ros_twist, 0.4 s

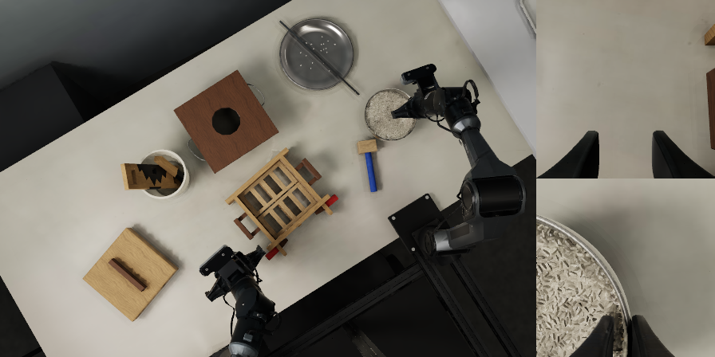R 318 -433 64, 19 -4 -98, -23 -97 -1, 9. L 231 169 108, 48 9 -87, 18 -98 0, 30. Camera 247 52 1331, 8 -5 -100, -52 -86 0

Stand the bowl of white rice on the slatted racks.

right_twist: {linear: {x: 0.013, y: -0.002, z: 0.025}, angular: {x: 0.09, y: -0.05, z: 0.00}}
right_gripper: {position: 0.000}
left_twist: {linear: {x: 0.000, y: 0.000, z: 0.000}, angular: {x: 0.00, y: 0.00, z: 0.00}}
left_gripper: {position: 0.030}
